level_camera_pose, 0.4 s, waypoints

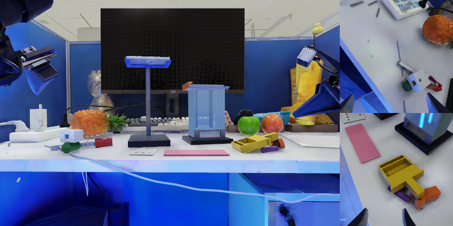R 262 9 400, -69 55 46, 52 -5 85, 33. L -270 -17 341, -36 47 80, 60 -54 59, 70. Camera 99, 0 2 100, 100 1 0
R566502350431555546552495585033 L432496335464547580560446559070

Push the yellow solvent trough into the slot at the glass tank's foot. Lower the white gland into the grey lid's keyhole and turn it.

R567506358430568519524497597032 L433497339455559567530439574066
